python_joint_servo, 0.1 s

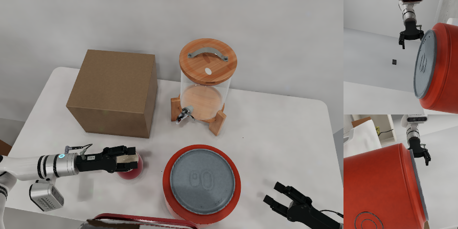R joints -2 98 -52 -31 99 115 -204, 244 -260 201, 51 85 -10, 26 -4 96, 62. L joints -15 -114 58 42 -92 -105 195, 296 104 204, 23 -97 -7, -23 2 -97, 62. Camera 115 -21 783, 49 5 -87, 11 -99 0
right.servo_j([-0.037, 1.718, -0.905, -0.549, 1.723, 2.004, -3.562])
right.gripper.move(0.062)
left.servo_j([-0.268, -1.992, 1.018, 0.736, -1.607, -1.835, 3.411])
left.gripper.move(0.062)

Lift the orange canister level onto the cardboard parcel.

right.servo_j([-0.019, 1.716, -0.922, -0.542, 1.705, 2.010, -3.668])
left.servo_j([-0.318, -1.990, 1.042, 0.701, -1.587, -1.832, 3.502])
